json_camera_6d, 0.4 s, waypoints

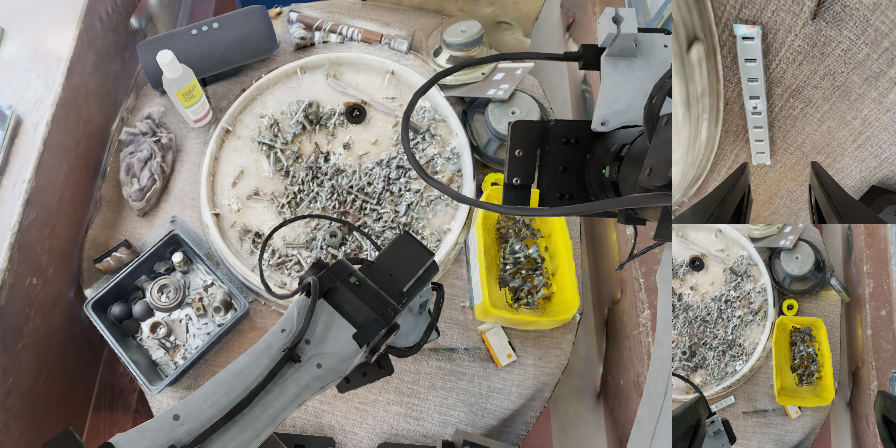R 203 -47 439, 7 -13 99, 100 5 -6, 98. L 18 158 650, 2 36 93, 34 87 -35, 36. Camera 718, -4 -35 -93
{"right": {"position": [0.203, -0.047, 0.439], "rotation": [0.038, -0.991, -0.131, 0.997, 0.047, -0.065], "gripper": 0.098}, "left": {"position": [0.018, 0.158, 0.650], "rotation": [0.939, -0.327, 0.104, 0.342, 0.873, -0.346], "gripper": 0.036}}

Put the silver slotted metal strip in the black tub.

{"right": {"position": [0.203, -0.047, 0.439], "rotation": [0.038, -0.991, -0.131, 0.997, 0.047, -0.065], "gripper": 0.098}, "left": {"position": [0.028, 0.136, 0.655], "rotation": [0.930, -0.358, 0.086, 0.365, 0.871, -0.330], "gripper": 0.028}}
